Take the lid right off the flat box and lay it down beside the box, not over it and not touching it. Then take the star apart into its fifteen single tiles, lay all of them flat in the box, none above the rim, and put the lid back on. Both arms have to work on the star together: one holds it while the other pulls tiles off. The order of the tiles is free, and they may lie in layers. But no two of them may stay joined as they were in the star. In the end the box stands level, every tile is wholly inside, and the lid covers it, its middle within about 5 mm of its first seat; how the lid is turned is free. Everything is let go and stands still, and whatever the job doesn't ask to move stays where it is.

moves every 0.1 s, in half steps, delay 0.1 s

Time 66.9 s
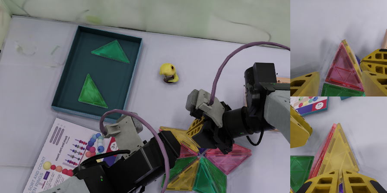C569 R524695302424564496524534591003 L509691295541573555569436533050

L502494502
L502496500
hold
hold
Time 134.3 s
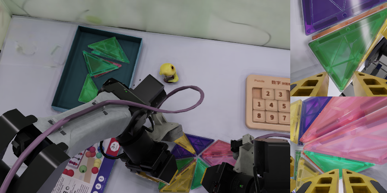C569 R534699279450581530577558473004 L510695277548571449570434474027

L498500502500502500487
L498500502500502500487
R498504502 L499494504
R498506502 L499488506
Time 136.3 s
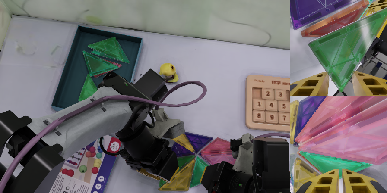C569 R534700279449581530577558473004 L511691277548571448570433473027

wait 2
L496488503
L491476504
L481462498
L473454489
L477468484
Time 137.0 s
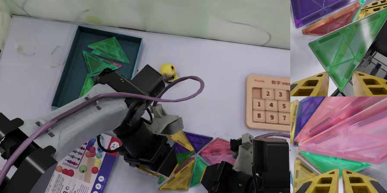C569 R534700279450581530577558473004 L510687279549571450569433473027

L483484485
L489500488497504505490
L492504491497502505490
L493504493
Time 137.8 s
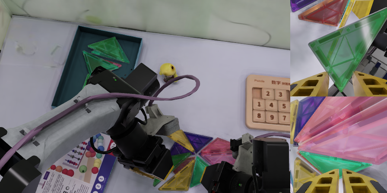C569 R534700279450581530577558473004 L508684277549571449569433473027

L498504500
L498504500
L498504500
L498504500
L498504500
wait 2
L492500514499488506490
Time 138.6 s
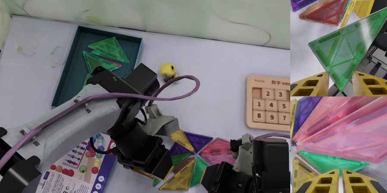C569 R534700279450581530577557472004 L507684277548571449570433473027

L483498528498476513490
L467494551499456525490
L457490570500440533490
L451486581501428538490
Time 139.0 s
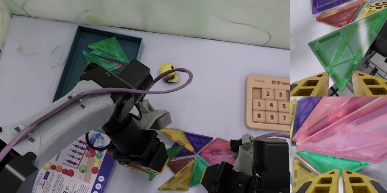C569 R534700279450581530577557472004 L504685281549574454577439483027

L448484590502422542490
L449488594503418544490
L448490598503416546490
L444494599503414546490
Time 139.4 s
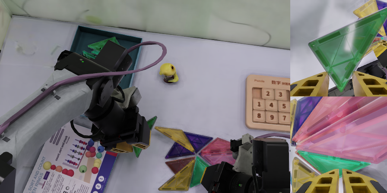C569 R534700279450581530577557472004 L495684295544585473590459518027

L442496601505414546490
L440502601505412546490
L440510599503412546490
L437522596499410549490
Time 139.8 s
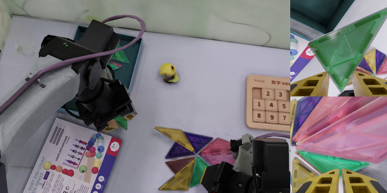C569 R534700279450581530577557472004 L488683307534593488584475548027

L435528594499410549490
L436534588501412547490
L436536582503416546490
L447538563504426540490
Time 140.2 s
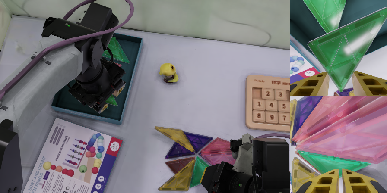C569 R534700279450581530577557472004 L480687321516599497562492578027

L459536549503438534490
L471538528505456524490
L481540520505472515490
L486538511506482509490
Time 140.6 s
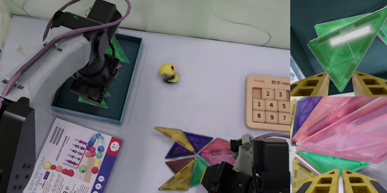C569 R534700279450581530577557472004 L475693326502600499541500591027

L487542505503488506490
L486536503501492506490
L489528504503492506490
L489518506503494506490
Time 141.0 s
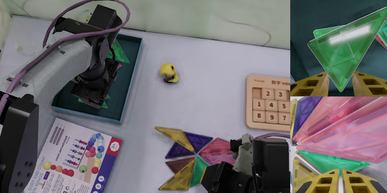C569 R534700279450581530577558472004 L475697326501600500538500592027

L489514504503494504490
L489510504501494504490
L488510502501494504490
L490510502501494504490
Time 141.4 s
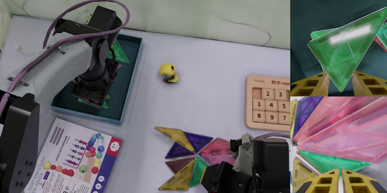C569 R534700279450581530577558472004 L474698327501600501538499592027

L490510502501494504490
L494506501
L496504501
hold
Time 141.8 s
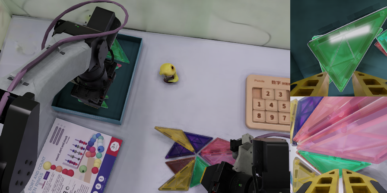C569 R534700279450581530577558472004 L473699327499600501536499593027

hold
hold
hold
L500500500500500500514
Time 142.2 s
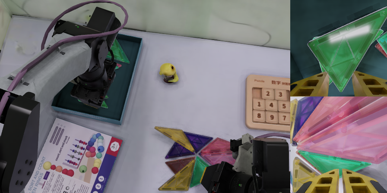C569 R534700279450581530577558472004 L473699327499600501535499594027

L500500498500500500513
L500500500500500500510
hold
hold
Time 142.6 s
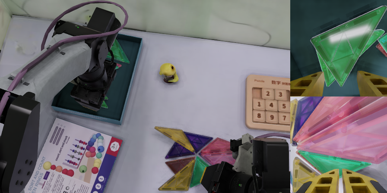C569 R534700279450581530577558472004 L473699327499600501535500594038

hold
L500488500
L500476500
L500458500
L500440502
L511436496507514493492
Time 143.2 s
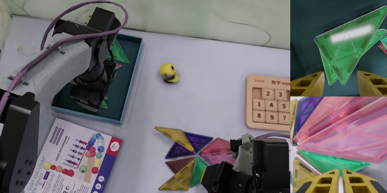C569 R534700279450581530577558472004 L473697326498600499535501594038

L519438484509528486492
L536446456515552473495
L554456434517572464500
L571468425522588455500
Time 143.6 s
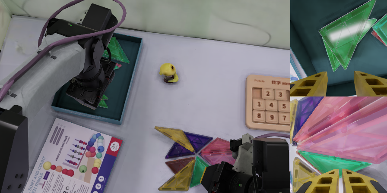C569 R534700279450581530577558472004 L473692323503600503546496589031

L588470430527596450500
L595472435532600443500
L597472434534602443500
L597470434533604441500
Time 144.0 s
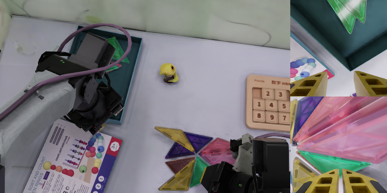C569 R534700279450581530577558472004 L481692308524597503575480563031

L599468432535604438500
L598468430535604438500
L598468426534604436500
L597466424534604436500
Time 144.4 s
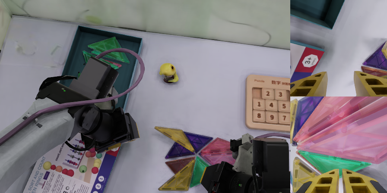C569 R534700279450581530577558472004 L491692296545589495588457521031

L597468424534604434500
L593472425534600434500
L590480427530596435500
L576490440524582444500
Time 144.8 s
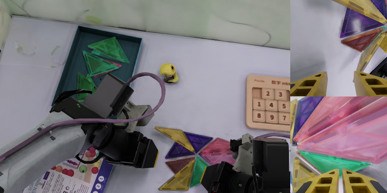C569 R534700279450581530577558472004 L503692285559577479574437476031

L565492455521568449500
L548484474517546460500
L537476489514530467500
L530470496511518473500
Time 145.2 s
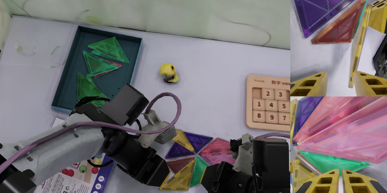C569 R534700279450581530577558472004 L509695278562570465553429453031

L528472499508514478500
L526472497506512480500
L524474497504510481500
L522476500503508483500
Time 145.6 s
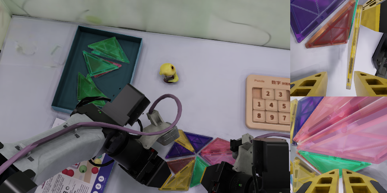C569 R534700279450581530577558472004 L510694278564568464548428450031

L516480501504504487500
L511486502502502491500
L504494499
L500496500
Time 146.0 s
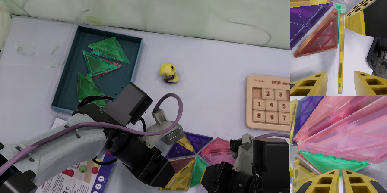C569 R534700279450581530577558472004 L512692278567565463543426448031

hold
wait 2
L503508495502502502500
L509516492502504502500
L510522488502506502500
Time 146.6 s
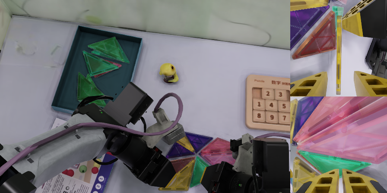C569 R534700279450581530577558472004 L513691277567564463541426446031

L506526491
L505530493
L504534491497498507500
L504536489495498507500
